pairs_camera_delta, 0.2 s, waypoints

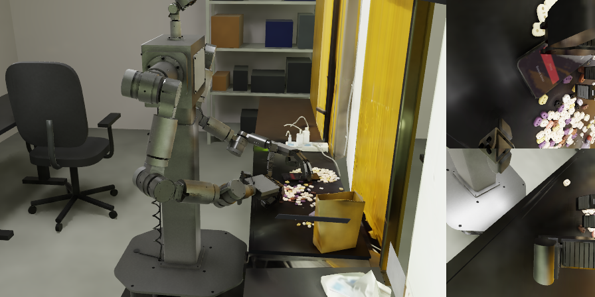R 129 203 1861, -26 68 68, -96 -9 -28, 124, tips -60 -28 152, -100 -166 147, -84 -197 140, -6 -90 64. L 272 116 2108, -28 96 -9, 96 27 -8, 125, tips -62 51 146, -92 188 127, -76 222 117, -11 105 32. Base. Camera 856, 0 -94 -34

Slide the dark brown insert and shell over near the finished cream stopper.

R: position x=-9 y=-4 z=+10 rotation rx=-0.1 ry=-0.2 rz=-0.1 thumb thumb_x=+0 thumb_y=+0 thumb_z=+0 index index_x=+0 index_y=+0 index_z=+0 middle middle_x=+0 middle_y=+0 middle_z=+0 | L: position x=-7 y=+1 z=-2 rotation rx=+0.1 ry=-1.2 rz=-0.5 grip=-1 thumb thumb_x=+0 thumb_y=+0 thumb_z=+0 index index_x=+0 index_y=+1 index_z=+0 ring ring_x=+0 ring_y=+0 ring_z=+1 | base forward=+0 left=+0 turn_left=+0.0
